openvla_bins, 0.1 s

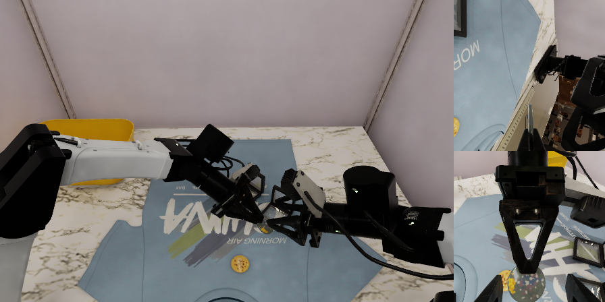R 106 129 579, -84 3 55, 42 -60 68, 54. L 67 145 611, 79 61 6, 47 -55 -69, 3. Camera 642, 1 -77 -64

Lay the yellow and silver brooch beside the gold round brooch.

135 125 126 128 132 131 152 129 130 129 129 127 130 0
